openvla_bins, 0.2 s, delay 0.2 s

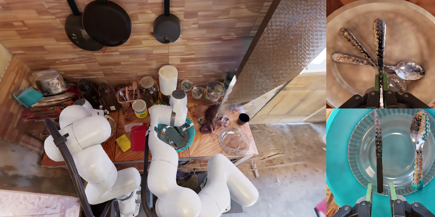R 90 101 1128, 4 51 86, -83 50 -26, 29. L -473 143 1253, 1 51 86, 81 50 -31, 8. Camera 1210, -2 -49 -87

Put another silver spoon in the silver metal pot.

128 128 128 128 128 128 83 128 131 132 128 128 128 1
